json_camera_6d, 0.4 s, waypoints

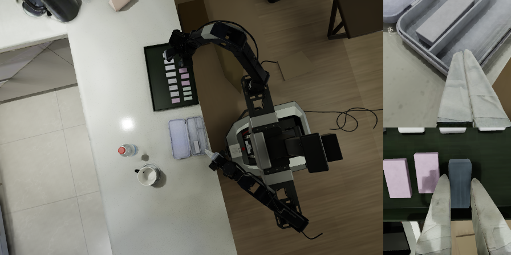R -47 -338 1226, -25 12 96, -15 -99 8, 16. L 83 128 1206, -70 -52 49, 63 -77 7, 0. Camera 1234, 0 -9 -100
{"right": {"position": [-0.047, -0.338, 1.226], "rotation": [-0.955, 0.126, -0.267, -0.152, -0.985, 0.078], "gripper": 0.016}, "left": {"position": [0.083, 0.128, 1.206], "rotation": [-0.337, -0.356, -0.871, 0.629, -0.774, 0.073], "gripper": 0.000}}

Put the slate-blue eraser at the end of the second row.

{"right": {"position": [-0.048, -0.341, 1.229], "rotation": [-0.956, 0.124, -0.267, -0.150, -0.986, 0.078], "gripper": 0.010}, "left": {"position": [0.083, 0.128, 1.206], "rotation": [-0.337, -0.355, -0.872, 0.629, -0.774, 0.073], "gripper": 0.000}}
